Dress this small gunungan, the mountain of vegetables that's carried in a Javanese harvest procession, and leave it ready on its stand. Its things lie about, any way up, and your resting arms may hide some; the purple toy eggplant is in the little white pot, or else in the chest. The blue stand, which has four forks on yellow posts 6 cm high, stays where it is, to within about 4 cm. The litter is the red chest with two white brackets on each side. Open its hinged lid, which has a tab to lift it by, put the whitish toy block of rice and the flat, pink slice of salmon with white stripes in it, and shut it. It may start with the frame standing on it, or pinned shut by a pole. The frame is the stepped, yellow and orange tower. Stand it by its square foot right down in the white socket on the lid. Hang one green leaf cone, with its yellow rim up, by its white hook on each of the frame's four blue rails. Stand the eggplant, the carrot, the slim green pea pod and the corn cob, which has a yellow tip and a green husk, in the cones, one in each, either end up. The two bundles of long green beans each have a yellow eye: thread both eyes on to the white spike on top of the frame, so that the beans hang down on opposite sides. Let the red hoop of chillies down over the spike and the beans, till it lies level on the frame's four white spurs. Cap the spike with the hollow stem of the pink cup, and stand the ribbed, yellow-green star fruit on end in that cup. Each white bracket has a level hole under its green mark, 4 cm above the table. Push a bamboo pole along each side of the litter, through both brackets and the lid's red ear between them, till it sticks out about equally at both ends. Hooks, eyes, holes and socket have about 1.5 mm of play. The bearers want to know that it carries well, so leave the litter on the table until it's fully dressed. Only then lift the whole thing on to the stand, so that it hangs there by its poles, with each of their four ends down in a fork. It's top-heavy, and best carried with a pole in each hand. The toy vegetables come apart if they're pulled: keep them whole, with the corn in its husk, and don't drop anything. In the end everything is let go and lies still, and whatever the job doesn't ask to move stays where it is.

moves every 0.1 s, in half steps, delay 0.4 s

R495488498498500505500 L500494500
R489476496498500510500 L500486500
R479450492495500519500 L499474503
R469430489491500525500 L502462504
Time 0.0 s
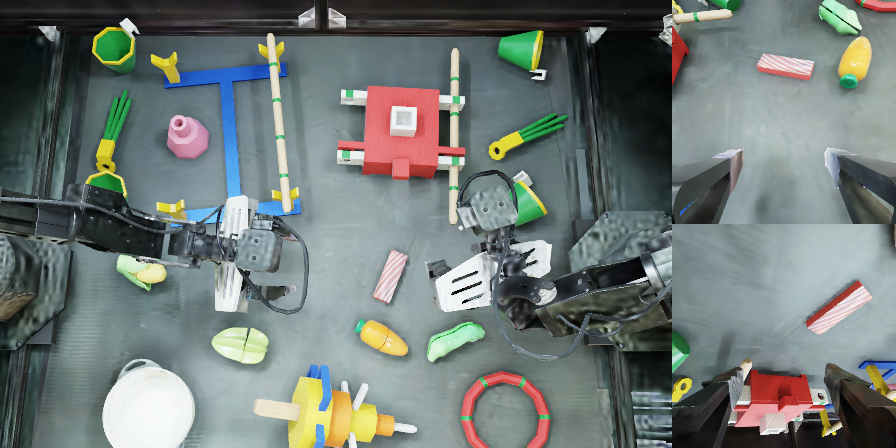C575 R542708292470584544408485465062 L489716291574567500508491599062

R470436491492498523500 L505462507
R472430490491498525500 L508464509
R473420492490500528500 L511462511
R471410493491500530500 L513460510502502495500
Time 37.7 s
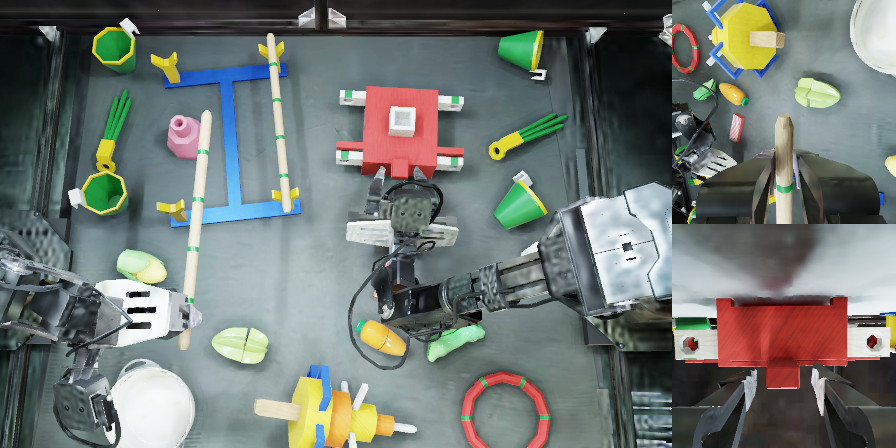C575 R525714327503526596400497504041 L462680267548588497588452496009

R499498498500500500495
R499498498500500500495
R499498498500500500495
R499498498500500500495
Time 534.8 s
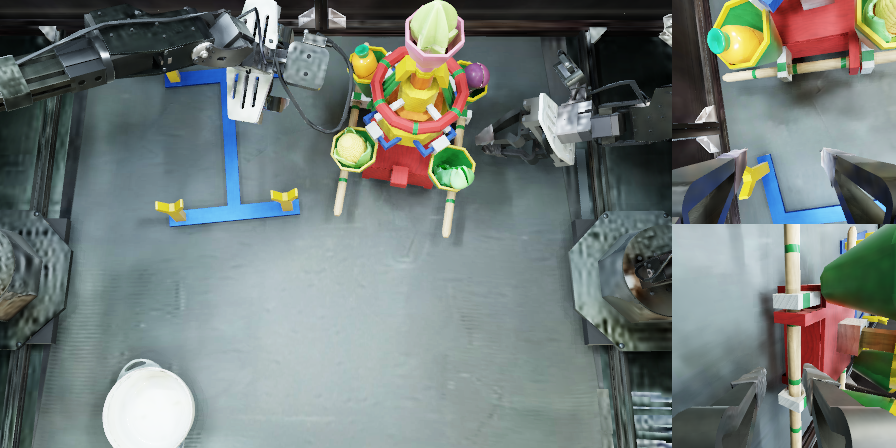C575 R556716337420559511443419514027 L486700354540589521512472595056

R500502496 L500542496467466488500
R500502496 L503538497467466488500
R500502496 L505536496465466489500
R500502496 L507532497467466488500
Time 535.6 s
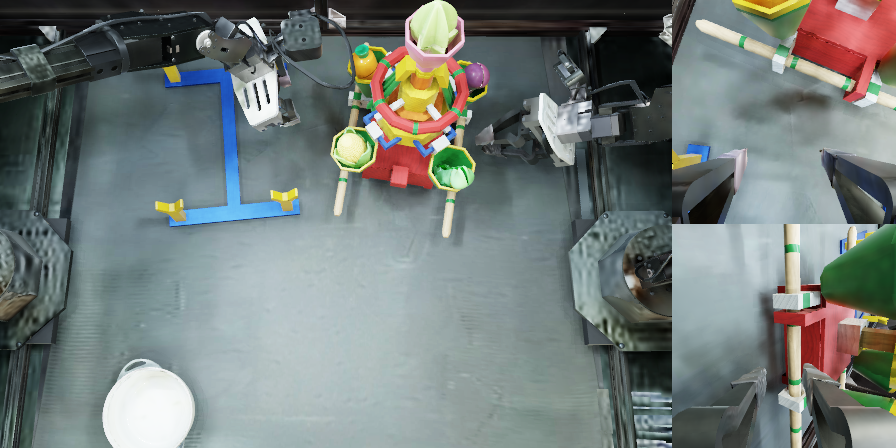C575 R556716337420559511443419514027 L487712351548588504472511596056

L514518498467466488500
L514514498467466488500
L516512497467466488500
L519510498467468488500
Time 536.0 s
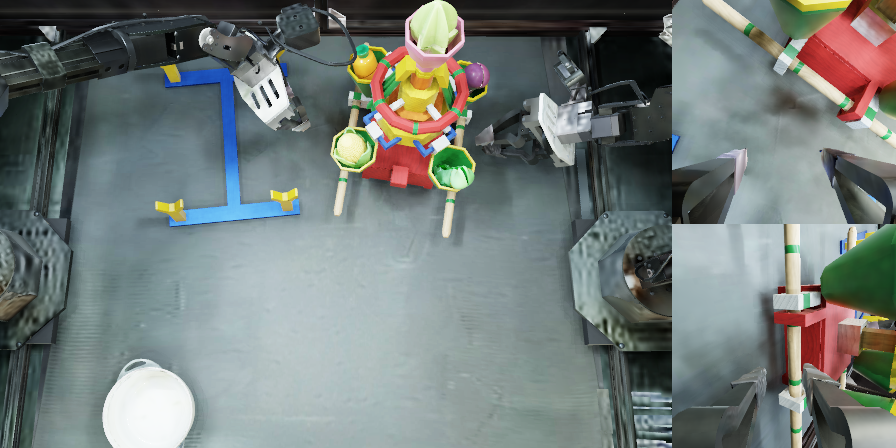C575 R556716337420559511443419514027 L489714349553585497456531584056

L520508500467468488500
L522504499467468488500
L522502501467468488500
L522500501467468488500
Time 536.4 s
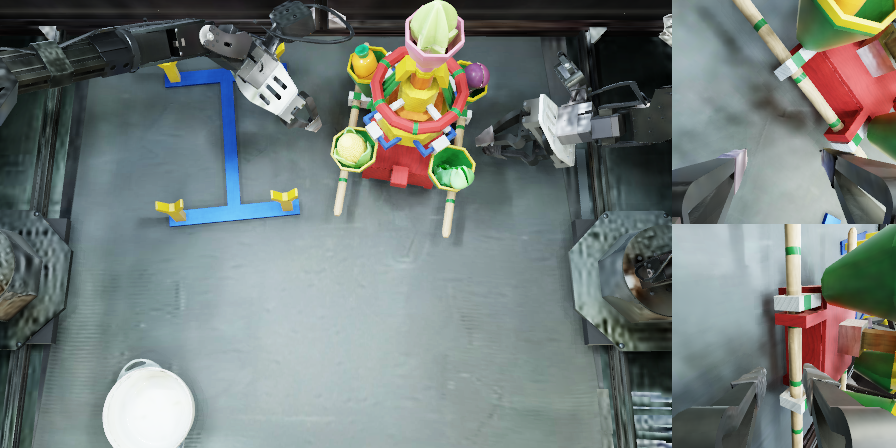C575 R556717337420559511443419515027 L492715348559580493445547569056

L521498504467470490500
L518500506470474491500
L516500506477478492500
L515496509479480492500
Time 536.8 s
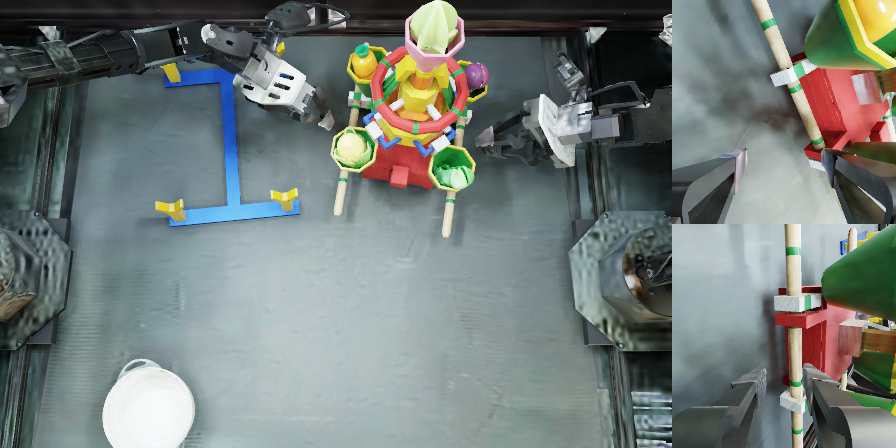C575 R556717337420559511443419515027 L497715346567573489437564544056

L515494511479480492500
L513498510482482493500
L511498511486486493500
L509498511489488494500
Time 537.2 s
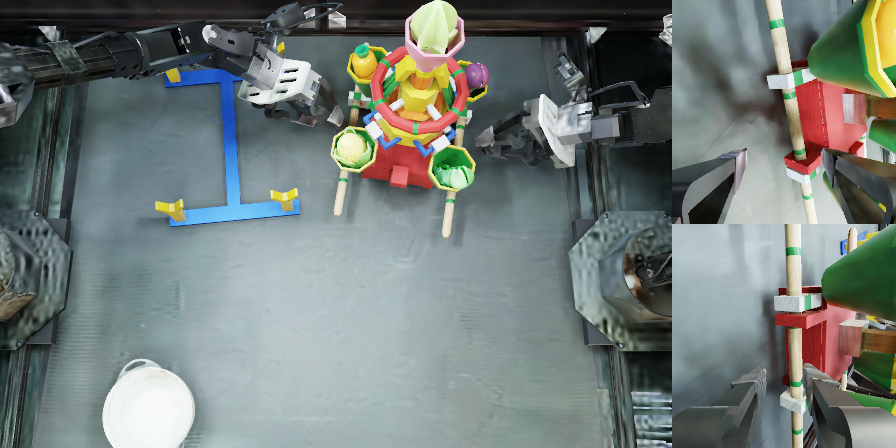C575 R556717337420559511443419515027 L500714346572568488436572525056

L504500509492492497500
L500502511
L499504509
L499504509
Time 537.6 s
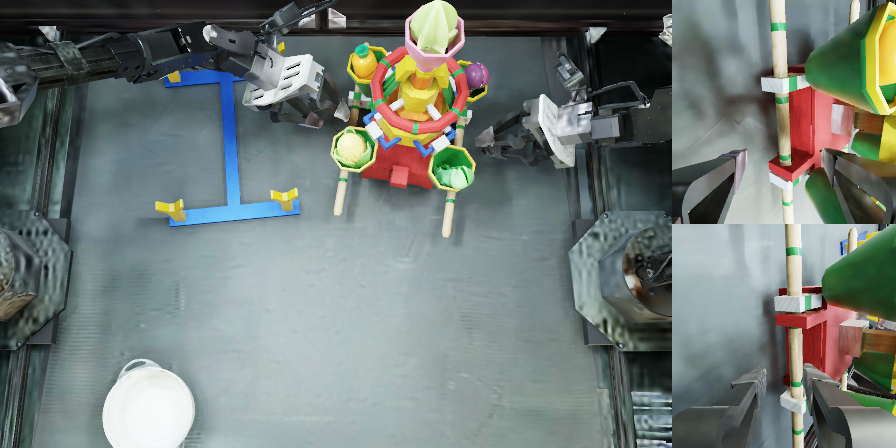C575 R556717337420559511443419515027 L502713346575564488437576513056

L499504509
L499504509
L499504509
L499502509
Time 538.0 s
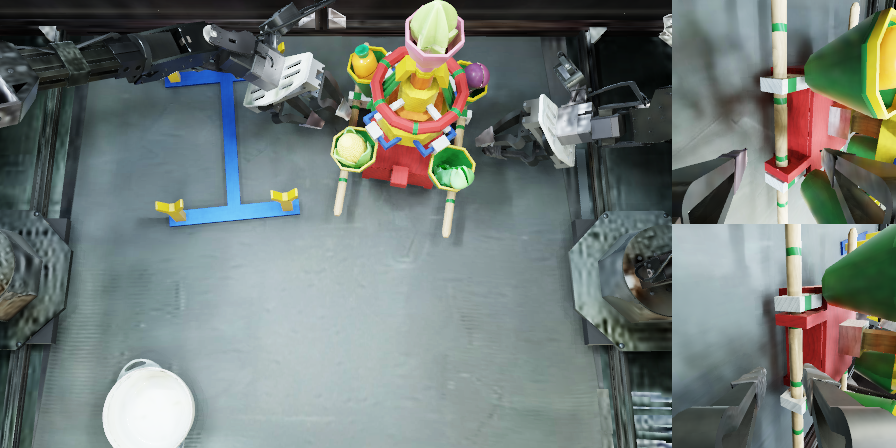C575 R556717337420559511443419515027 L503713346576564488437577511056

L501500506
L500500504
L502498504
L503498503
L502498504
